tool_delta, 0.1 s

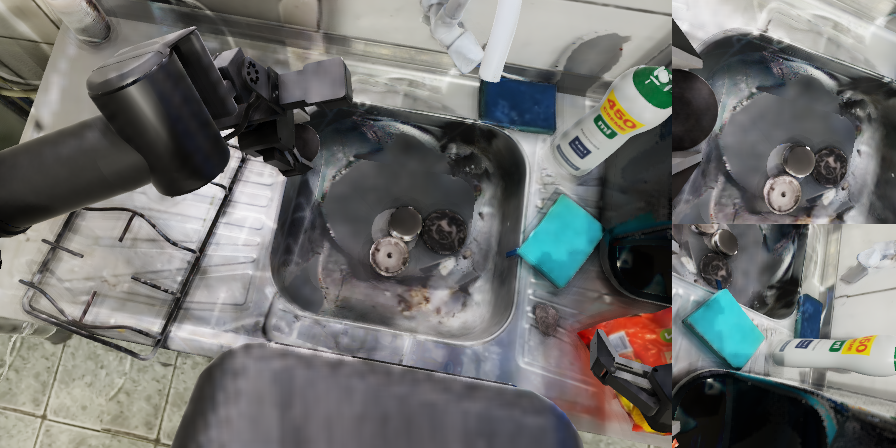R 357 624 31, -9 59 80, 100 3 9, 107. L -49 676 281, 38 92 8, 7 6 -100, 64. Camera 881, 0 97 24, 100 0 0

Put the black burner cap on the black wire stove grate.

L455455476503498489493
